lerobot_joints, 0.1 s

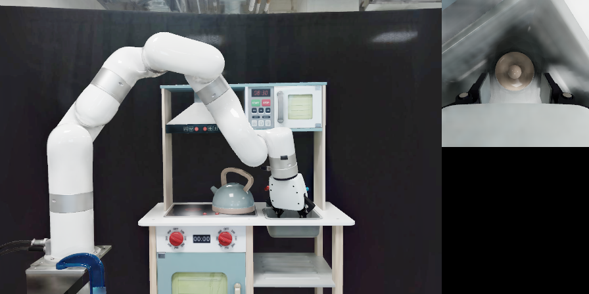R joints 25 34 -3 71 29 24 -58, 561 239 -31, 18 25 -95, 82 -57 0, 59. Camera 377 -864 248, -3 100 -4, 100 3 -1
{"j1.pos": 25.1, "j2.pos": 34.4, "j3.pos": -3.4, "j4.pos": 71.0, "j5.pos": 29.5, "j6.pos": 24.4, "j7.pos": -58.3, "grip.pos": 67}

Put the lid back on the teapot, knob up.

{"j1.pos": 25.0, "j2.pos": 34.7, "j3.pos": -3.3, "j4.pos": 71.1, "j5.pos": 29.6, "j6.pos": 24.2, "j7.pos": -58.5, "grip.pos": 68}
